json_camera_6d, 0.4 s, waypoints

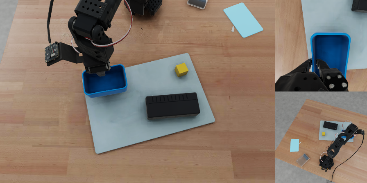R -81 -39 447, -1 35 94, 19 92 -34, 5. Camera 469, -1 -33 -94
{"arm": {"position": [-0.081, -0.039, 0.447], "rotation": [0.981, -0.179, 0.072, 0.193, 0.920, -0.342], "gripper": 0.005}}

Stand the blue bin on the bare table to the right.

{"arm": {"position": [-0.136, -0.128, 0.478], "rotation": [0.979, 0.190, -0.067, -0.202, 0.922, -0.330], "gripper": 0.000}}
